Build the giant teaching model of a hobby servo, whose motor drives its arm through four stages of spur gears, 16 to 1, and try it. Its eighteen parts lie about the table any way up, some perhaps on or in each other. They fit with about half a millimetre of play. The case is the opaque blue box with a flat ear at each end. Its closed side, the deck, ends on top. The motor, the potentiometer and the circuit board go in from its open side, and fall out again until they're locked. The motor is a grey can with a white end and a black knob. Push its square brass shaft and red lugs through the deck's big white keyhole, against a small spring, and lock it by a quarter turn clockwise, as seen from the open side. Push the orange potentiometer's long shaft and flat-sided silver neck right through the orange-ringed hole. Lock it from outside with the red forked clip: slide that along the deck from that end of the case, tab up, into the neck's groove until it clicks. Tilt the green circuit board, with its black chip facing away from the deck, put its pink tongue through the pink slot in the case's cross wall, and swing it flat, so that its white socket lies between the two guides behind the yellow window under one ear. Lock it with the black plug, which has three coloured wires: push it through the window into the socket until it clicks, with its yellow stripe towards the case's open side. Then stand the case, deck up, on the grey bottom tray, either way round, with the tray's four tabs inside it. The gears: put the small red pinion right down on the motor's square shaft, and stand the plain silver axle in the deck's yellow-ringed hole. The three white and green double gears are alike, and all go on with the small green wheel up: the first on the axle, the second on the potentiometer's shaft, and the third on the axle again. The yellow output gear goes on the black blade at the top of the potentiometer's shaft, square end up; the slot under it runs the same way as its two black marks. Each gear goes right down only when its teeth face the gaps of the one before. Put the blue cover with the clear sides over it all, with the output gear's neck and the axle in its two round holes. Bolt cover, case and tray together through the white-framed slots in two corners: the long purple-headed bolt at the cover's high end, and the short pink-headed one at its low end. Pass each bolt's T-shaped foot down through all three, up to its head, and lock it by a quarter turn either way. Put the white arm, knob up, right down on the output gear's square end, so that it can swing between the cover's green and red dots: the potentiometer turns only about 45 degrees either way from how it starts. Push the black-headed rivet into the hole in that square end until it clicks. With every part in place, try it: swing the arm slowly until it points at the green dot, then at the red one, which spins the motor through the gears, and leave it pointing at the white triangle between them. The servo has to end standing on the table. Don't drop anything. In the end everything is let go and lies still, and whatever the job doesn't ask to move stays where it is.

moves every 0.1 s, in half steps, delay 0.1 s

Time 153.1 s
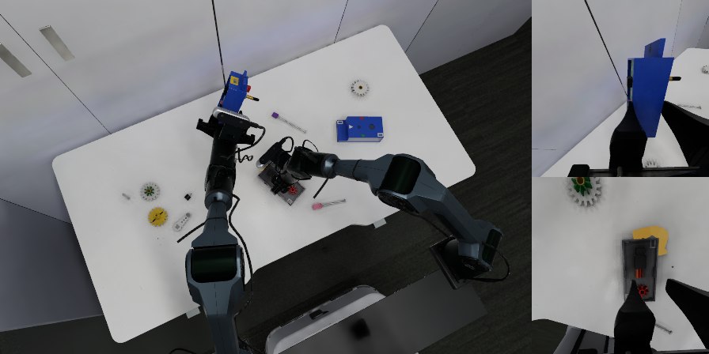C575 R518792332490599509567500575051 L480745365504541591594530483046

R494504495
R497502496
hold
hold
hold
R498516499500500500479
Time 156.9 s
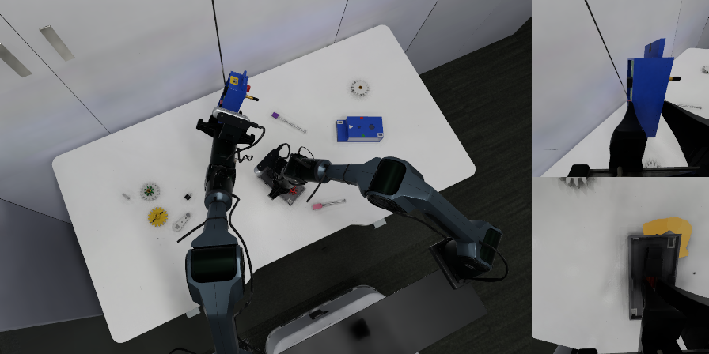C575 R518802331490599509566500575017 L480745366503541591594530483046

R502444501506486501490
R503444504512472503490
R509450509518460504490
R511450514522454506490
R508442521524454509490
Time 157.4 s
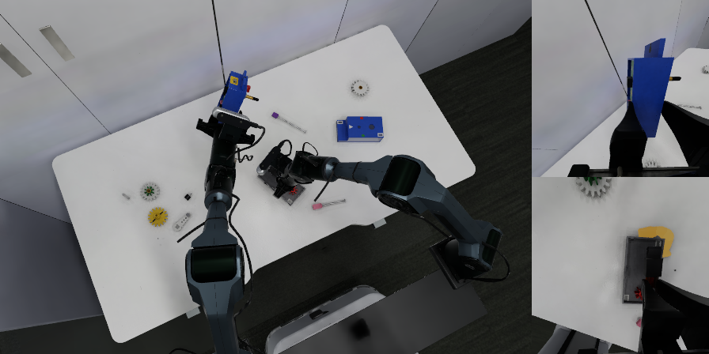C575 R520792331486598513553496584017 L480745366503541591594530483046

R506436525525454512490
R507430528527454513490
R509428533529456514490
R511424538532458513490
R512422541532458513490
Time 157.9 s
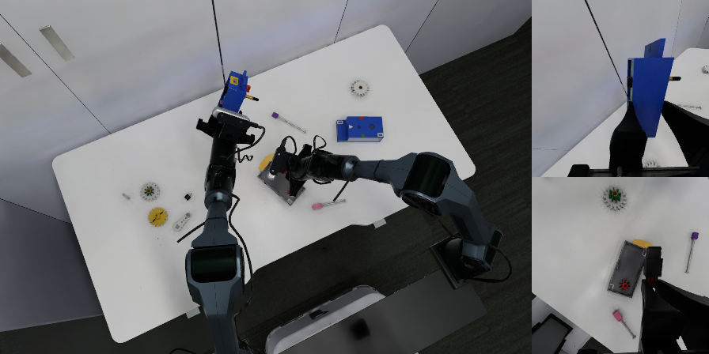C575 R522779335473594523527485595017 L480745366503541591594530483046

R511420543533460513490
R511418543533460513490
R507416545536462513490
R507414547538464513490
R504416548541466512490
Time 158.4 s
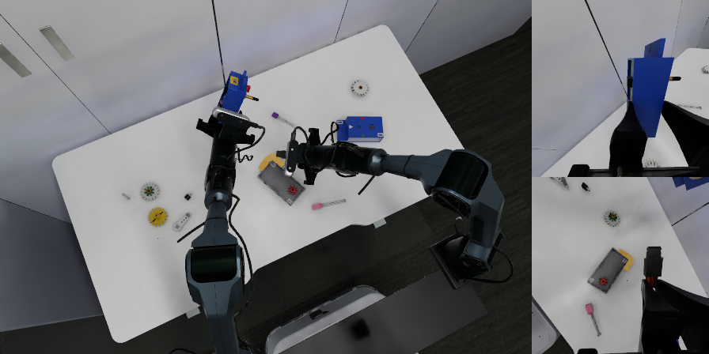C575 R525763343458585533504466594017 L480745366503541591594530483046

R501416549541466512490
R499416550541468511490
R497416549543468511490
R494418550544470510490
R490420549544470510490
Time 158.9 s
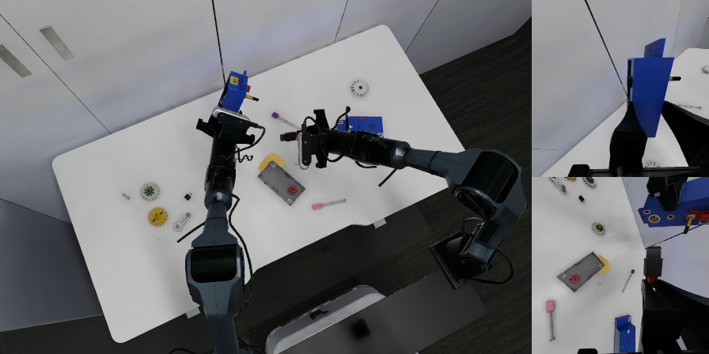C575 R526748352444571543489442581017 L480745366503541591594530483046

R486422549545470508490
R484422548546472506490
R482424549548474507490
R476420551548474507490
R473418553549476508490
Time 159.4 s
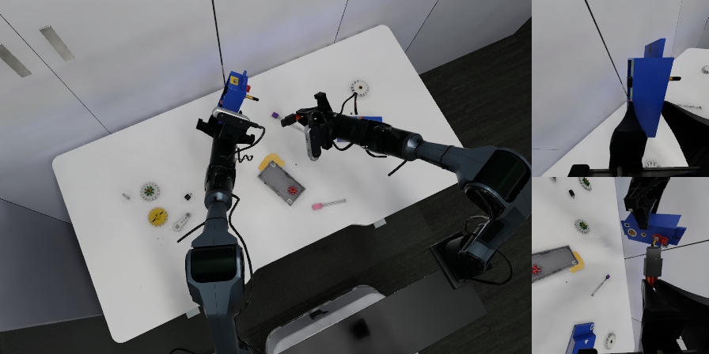C575 R524736361433556549476422558017 L480745366503541591594530483046

R471418553547476509490
R467428551548474505490
R466438548547476504490
R465446546547476502490
R464448545548476501490
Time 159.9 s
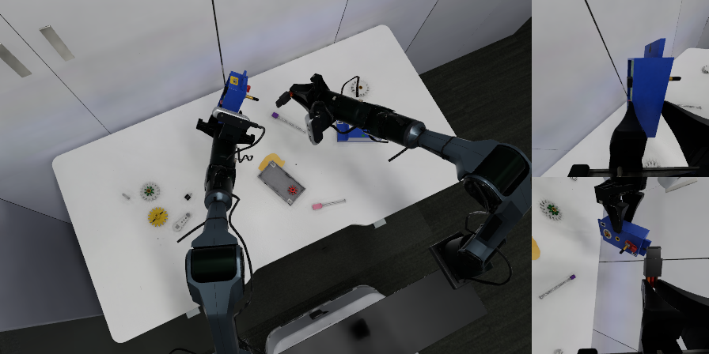C575 R518723371423538552473408527017 L480745366503541591594530483046

R462450544548478501490
R461452541547478502490
R460456539547478502490
R459458536547478502490
R458464533548480501490
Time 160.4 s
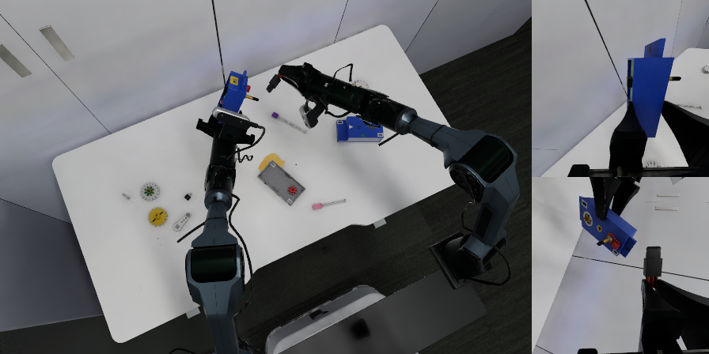C575 R510715378415522548471404494017 L480745366503541591594530483046

R459466531548480501490
R460470530550480501490
R460472528549480503490
R462476524549480503490
R463480522549482503490
